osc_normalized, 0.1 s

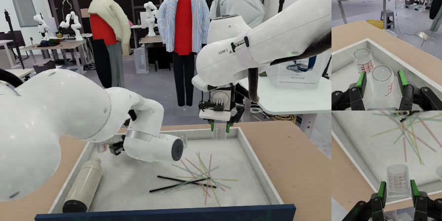R 530 -196 169, 11 -3 -99, 29 96 0, 41. L 655 195 49, 63 72 -30, 75 -66 0, 55. Camera -97 -48 556, 89 4 -45, 1 -100 -7

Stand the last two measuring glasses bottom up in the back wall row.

[0.000, 0.000, 0.000, 0.000, 0.000, 0.000, 0.98, -0.024, 0.015, 0.089, -0.021, 0.021, -0.012, -0.34]
